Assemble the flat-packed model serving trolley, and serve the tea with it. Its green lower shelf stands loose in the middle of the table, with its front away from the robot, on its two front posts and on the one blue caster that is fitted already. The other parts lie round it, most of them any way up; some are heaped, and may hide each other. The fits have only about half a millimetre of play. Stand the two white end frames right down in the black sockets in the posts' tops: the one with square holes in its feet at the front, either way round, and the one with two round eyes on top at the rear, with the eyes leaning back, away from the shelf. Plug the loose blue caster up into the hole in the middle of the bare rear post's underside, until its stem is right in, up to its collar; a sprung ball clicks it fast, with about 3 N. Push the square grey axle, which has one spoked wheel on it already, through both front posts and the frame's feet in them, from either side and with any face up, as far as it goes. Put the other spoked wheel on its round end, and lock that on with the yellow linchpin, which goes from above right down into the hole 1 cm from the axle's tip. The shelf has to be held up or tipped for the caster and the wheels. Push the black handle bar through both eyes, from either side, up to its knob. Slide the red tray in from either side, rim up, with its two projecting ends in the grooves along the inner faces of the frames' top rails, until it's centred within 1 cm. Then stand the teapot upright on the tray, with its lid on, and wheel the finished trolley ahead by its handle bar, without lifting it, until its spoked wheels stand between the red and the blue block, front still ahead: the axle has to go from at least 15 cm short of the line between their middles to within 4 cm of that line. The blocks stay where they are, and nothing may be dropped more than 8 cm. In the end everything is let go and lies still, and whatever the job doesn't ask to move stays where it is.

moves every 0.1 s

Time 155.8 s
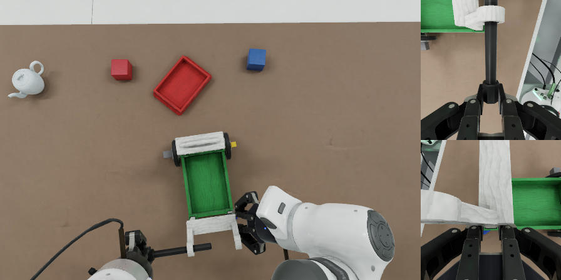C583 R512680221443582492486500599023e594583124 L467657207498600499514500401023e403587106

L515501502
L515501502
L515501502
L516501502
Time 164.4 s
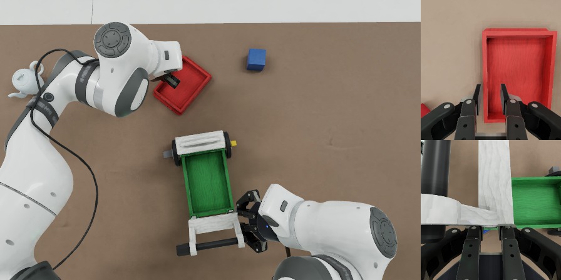C583 R513680222443582492486500599023e594583125 L468710322513598514578499437030e415622203

L495488509
L494488508
L493491506
L494494504
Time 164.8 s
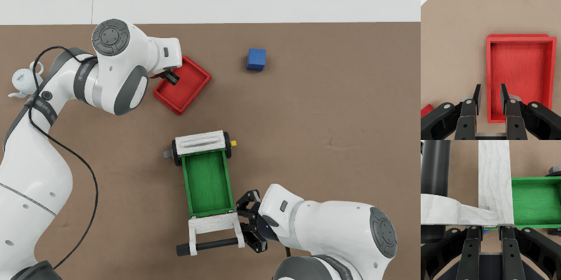C583 R513680222443582492486500599023e594583125 L468707324513598516578500437030e415622203

L495497501
L497498499
L498499498
L499500498
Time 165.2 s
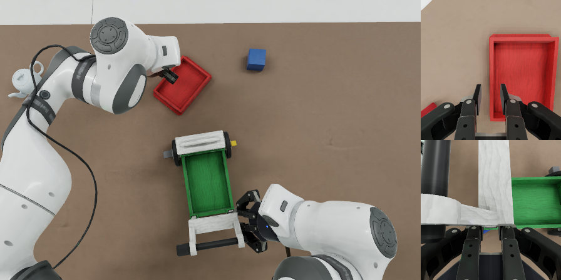C583 R513680222443582492486500599023e594583125 L467707324513598516578500438030e415622203

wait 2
L501509500
L502518502500499499500
L504525503
L505530504
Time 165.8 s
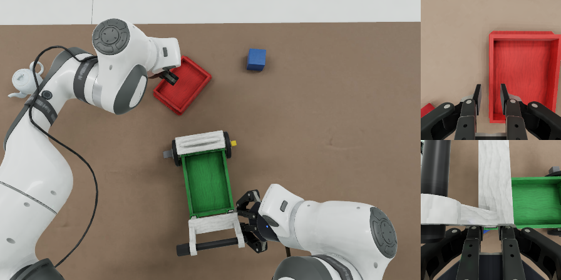C583 R513680222443582492486500599023e594583125 L467710324512598515579500438030e415623204

L505526506
L505521507
L505512507
L505506506
